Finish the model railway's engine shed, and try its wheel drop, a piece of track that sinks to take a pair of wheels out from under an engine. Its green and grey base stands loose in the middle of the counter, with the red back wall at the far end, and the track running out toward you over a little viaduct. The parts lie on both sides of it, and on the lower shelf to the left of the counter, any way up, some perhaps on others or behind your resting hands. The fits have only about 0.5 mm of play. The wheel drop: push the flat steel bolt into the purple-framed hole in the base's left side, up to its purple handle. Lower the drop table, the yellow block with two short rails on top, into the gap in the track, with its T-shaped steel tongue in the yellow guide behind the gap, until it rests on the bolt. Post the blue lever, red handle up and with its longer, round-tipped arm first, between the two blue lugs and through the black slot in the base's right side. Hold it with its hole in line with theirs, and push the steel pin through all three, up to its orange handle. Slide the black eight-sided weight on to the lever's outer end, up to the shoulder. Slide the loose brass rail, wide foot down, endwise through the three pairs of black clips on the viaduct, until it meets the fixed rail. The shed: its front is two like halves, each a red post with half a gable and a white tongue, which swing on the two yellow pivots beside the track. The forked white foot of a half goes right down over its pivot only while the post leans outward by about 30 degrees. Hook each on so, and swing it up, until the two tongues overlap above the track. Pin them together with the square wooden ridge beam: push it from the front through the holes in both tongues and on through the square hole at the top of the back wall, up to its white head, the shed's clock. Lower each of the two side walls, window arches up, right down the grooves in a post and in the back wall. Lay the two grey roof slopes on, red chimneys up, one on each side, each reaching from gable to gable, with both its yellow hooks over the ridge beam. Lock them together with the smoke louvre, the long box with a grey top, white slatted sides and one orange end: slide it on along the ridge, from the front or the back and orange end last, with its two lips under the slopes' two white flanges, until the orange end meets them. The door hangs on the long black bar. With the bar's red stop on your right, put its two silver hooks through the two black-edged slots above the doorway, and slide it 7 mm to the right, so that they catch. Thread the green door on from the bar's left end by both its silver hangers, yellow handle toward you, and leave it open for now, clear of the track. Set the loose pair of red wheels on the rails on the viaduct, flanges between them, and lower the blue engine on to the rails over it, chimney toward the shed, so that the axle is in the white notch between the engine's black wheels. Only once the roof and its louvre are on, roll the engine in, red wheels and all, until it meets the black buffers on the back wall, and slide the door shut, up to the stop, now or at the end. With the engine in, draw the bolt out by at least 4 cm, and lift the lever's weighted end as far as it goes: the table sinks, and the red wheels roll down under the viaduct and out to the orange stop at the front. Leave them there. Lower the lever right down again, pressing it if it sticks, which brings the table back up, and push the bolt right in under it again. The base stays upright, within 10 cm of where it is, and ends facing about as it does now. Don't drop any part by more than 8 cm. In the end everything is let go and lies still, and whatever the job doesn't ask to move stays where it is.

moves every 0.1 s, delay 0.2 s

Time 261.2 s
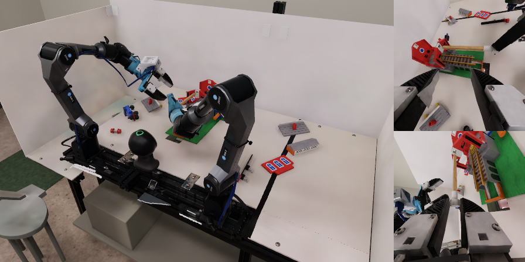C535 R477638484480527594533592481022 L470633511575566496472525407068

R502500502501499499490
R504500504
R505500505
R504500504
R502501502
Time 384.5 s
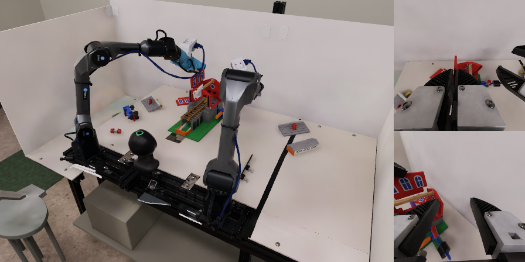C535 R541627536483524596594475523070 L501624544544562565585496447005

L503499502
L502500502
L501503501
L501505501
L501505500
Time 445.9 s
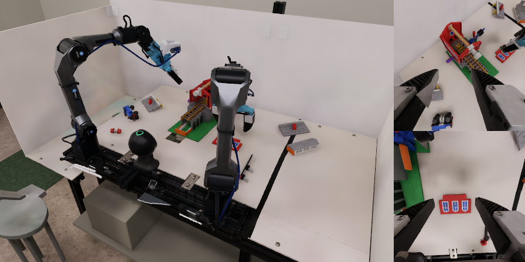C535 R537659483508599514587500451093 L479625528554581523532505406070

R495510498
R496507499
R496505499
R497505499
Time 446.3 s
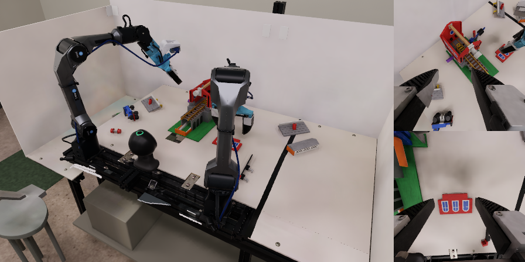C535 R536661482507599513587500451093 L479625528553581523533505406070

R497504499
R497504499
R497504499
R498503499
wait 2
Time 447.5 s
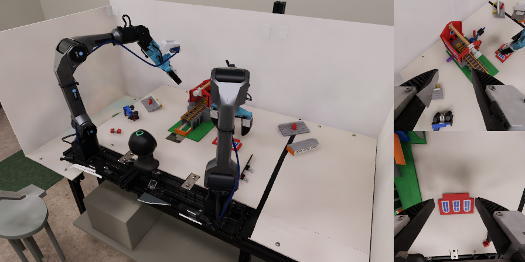C535 R535664482507599511587500451093 L479625528553581523533505406070

R503513502
R502511502
R502510502
R502506501
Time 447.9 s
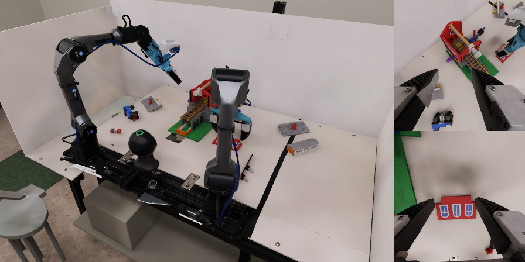C535 R535669483506599511587500451093 L479625528553581523533505406070

R502506501
R503506501
R503508501
R503506501
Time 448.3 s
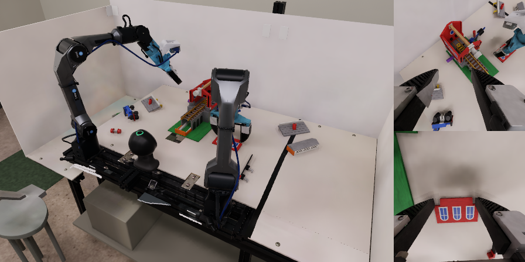C535 R535672483506599511587500451093 L479625528553581523533505406070

R503504500
R503502500
R503501500
R503501500
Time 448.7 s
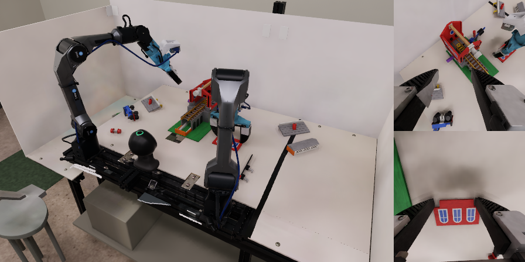C535 R535674483506599511587500451093 L479625528553581523533505406070

R503501500
R503501500
R502501500
R502501499
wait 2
R501501499500500500460
R501501499500500500460
R500501498500500500460
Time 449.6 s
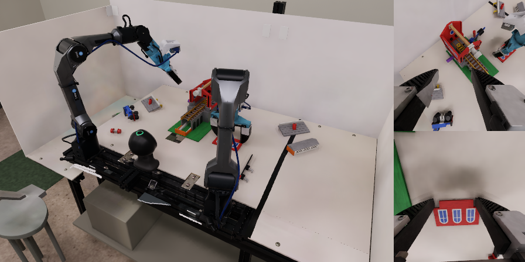C535 R535674484506599512587501451087 L479625528553581523533505406070

R500501498499500500460
R500500498499500500460
R500500498499500500460
hold
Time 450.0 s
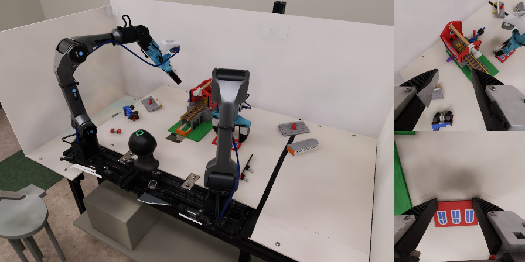C535 R535674484506599513587501451078 L479625528553581523533505406070

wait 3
R499489499 L495482491502495495460
R497478499 L490464482504491491460
R490474500502505505490 L488456477504487488466
R483471505506510509490 L490456476504486486485
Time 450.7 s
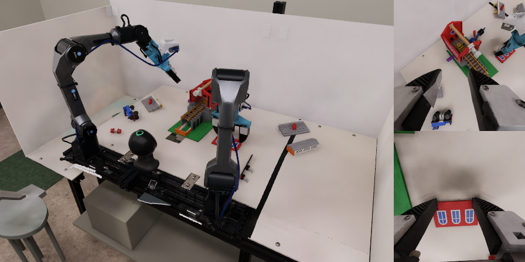C535 R535673483506599511587500450078 L477623527554580525536505407047

R482474509508510509490 L494469482502489488495
R475479510508513512490 L495477481500489487500
R471481509508515515490 L497479478499488486500
R467482509508517518490 L501484474497487483500
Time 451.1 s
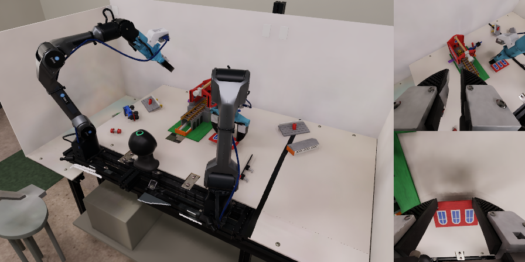C535 R532668481500599510582506443078 L473610519559572536549503413023

R465483508507518519490 L505489473495487482500
R466483509507518519490 L511501470493488482500
R467482510507518518490 L515510467491490482500
R477484510506513513490 L513509477493493486500
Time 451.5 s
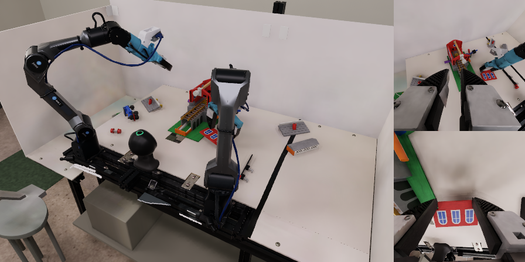C535 R523666481485598515568521430078 L472606509565563542561491421023

R478483511506512513490 L511511476493494486500
R477482511506514514490 L510514472492495486500
R480483511506511511490 L509511476493496488500
R479482512505513513490 L507505486496498492500
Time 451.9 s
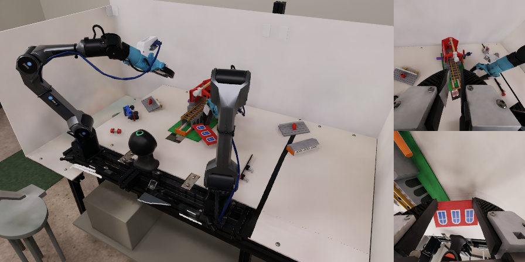C535 R516664481475595519554530421078 L474610502568559544566477428023

R477480513505515515490 L506498494500500495500
R474478513505517518490 L505496496501502497500
R474477513504518519490 L504497496
R475476514504519519490 L504498496
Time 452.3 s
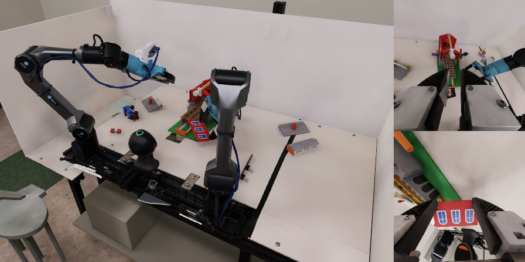C535 R508661482463590525535538414078 L475614497571554545567466434023

R477475515504519519490 L504499497
R478474516504519519490 L503499497
R478473516503518519490 L502499498
R481472516503518519490
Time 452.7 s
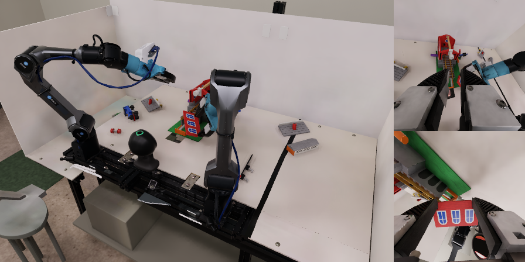C535 R501658484453583532512541410078 L476613496572553544566466433023

R482472516502518519490
R484471517502518519490
R485470517502519520490
R487469517502518520490
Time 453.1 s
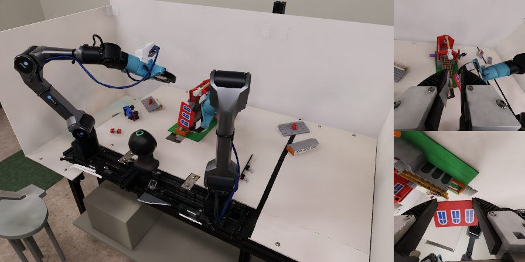C535 R495652487444572542483539410078 L476613496573553544565466432023

R488468517502518520490
R490468517502517519490
R491469516502515517490
R493472513502512514490
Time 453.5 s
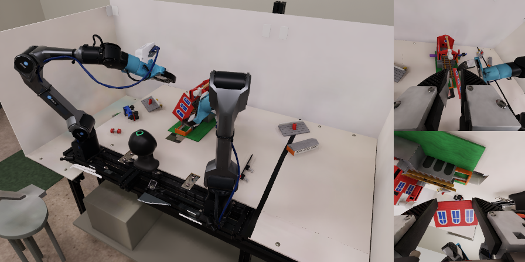C535 R492646491440561552458532415078 L476613496573553544565466432023

R493474511502510512490
R494476509502508510490
R494478509502507508490
R494478508503506508490
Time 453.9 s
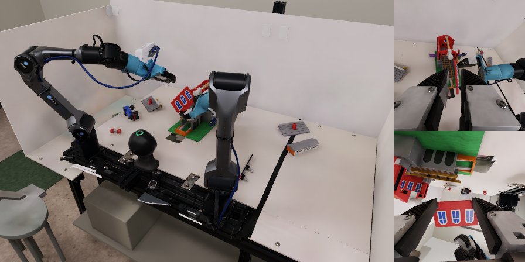C535 R491642494440554559444524421078 L476613496573553544565466432023

R494479508503505508490
R495478507503505508490
R495480506503504506490
R495483505503503504490
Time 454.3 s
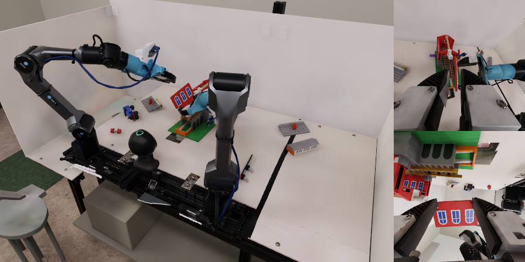C535 R490639496440550563437519424078 L476613496573553544565466432023

R496485504503502502490
R497487503503501502490
R497487503503501502490
R497487503503501501490
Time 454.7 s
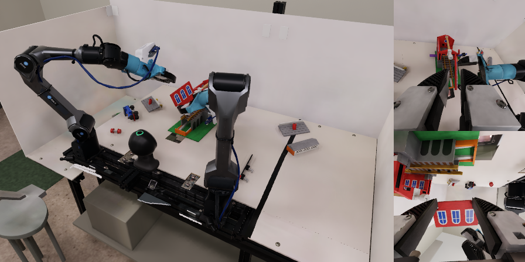C535 R489638496440548564435517426078 L476613496573553544565466432023

R497489503503501501490
R498492503
R500495502
R500497502
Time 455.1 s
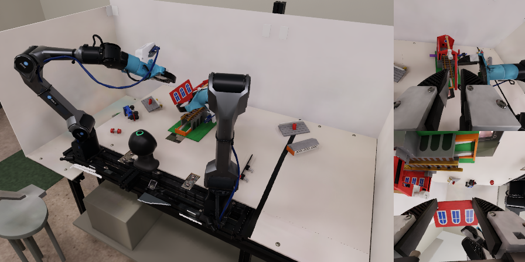C535 R489636497440546565434517427078 L476613496573553544565466432023

R500498501
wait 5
L506505503
L511509506500499500500
L513511508
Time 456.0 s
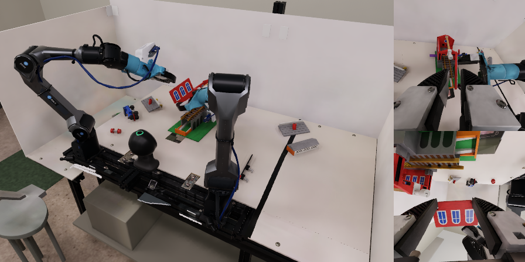C535 R489634497440545566433518428078 L476613496573553544565466432023

L511513509
L508511509501498501500
L507509508
L507508507
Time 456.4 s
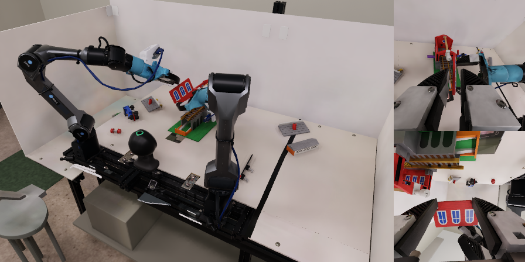C535 R489634497440545566433518428078 L480615497573552543565466432023

L507508507
L507508507
L506507507
L504505506
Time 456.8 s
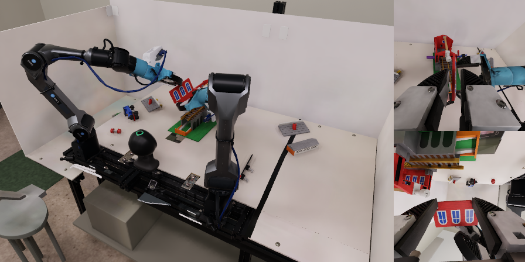C535 R489634497440545566433518428078 L483617498573552544565467431023

L502504504
L501503504
L500502503
L500502503
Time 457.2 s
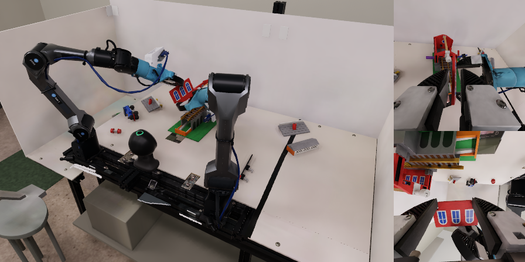C535 R489634497440545566433518428078 L484618499573552544565467432023

L500503503
L500502503
L500501502
hold
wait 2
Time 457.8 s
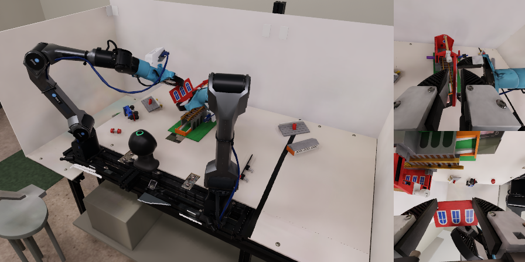C535 R489634497440545566433518428078 L484619500572553545566467432023

L500500500500500499477
L500500500500500499477
L500500500500500500490
hold
hold
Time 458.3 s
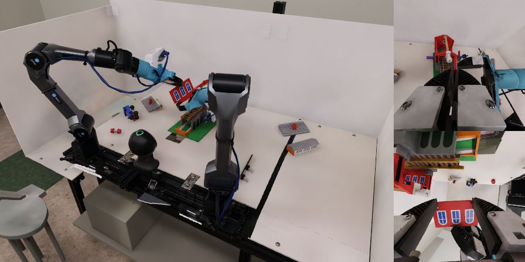C535 R489634497440545566433518428078 L484618500572552545566467432005

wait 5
R500500500500500500514
R500500500500499500514
R500500500500499500512
hold
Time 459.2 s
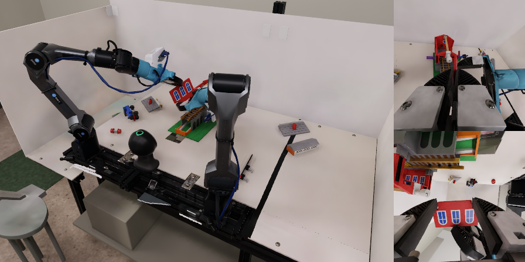C535 R489634497440545566433518428079 L484618500572552545566467432005

hold
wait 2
R510496489
R519491480499500499500
R521491478
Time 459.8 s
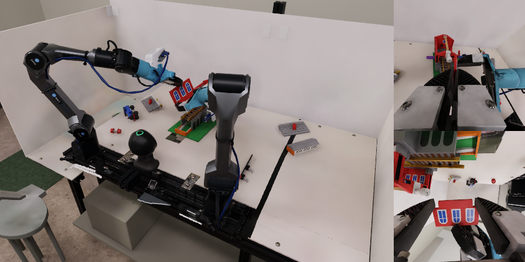C535 R489634497440545566434518427091 L484619500572552545566467432005

R524507483497501492479
R528523488496502485479
R526527492497502485488
R529531495497503483500
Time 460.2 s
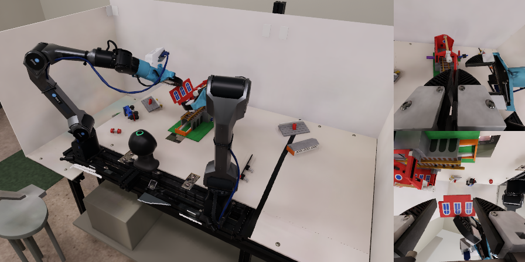C535 R495631492441547566435521427077 L484619500572552545566467432005

R532533497497503480500
R529529499498502482500
R533530498498502480500
R536532498498501478500
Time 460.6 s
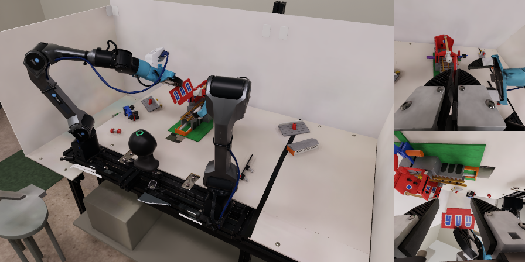C535 R503639490451559565439530427071 L484619500572552545566467432005

R531528498498501482500
R534528497498500480500
R538528497498500478500
R531523498498500482500
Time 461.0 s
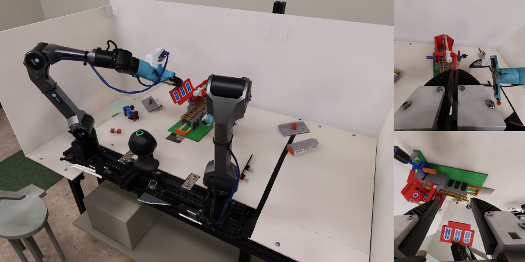C535 R511647490463568564446540426071 L484619500572552545566467432005

R535522498499500480500
R538522497499499477500
R544521497500498473500
R546520498500497472500
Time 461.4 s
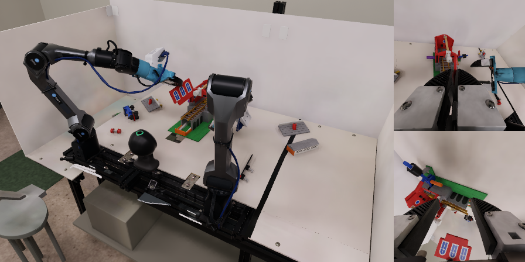C535 R520653489476574562456549425071 L484619500572552545566467432005

R546516499500495472500
R545513500500494472500
R543510501500494472500
R542507501501493472500
